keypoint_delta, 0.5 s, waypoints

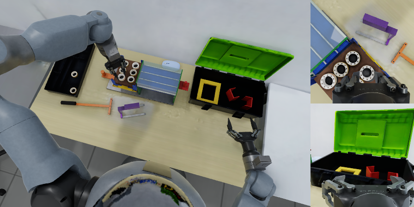R 403 831 198, -2 26 97, 100 0 2, 103. L -170 801 404, 10 98 -15, -86 1 -50, 34. Camera 948, 0 95 31, 100 0 0

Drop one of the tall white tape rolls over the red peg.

L548431491534499519473500487
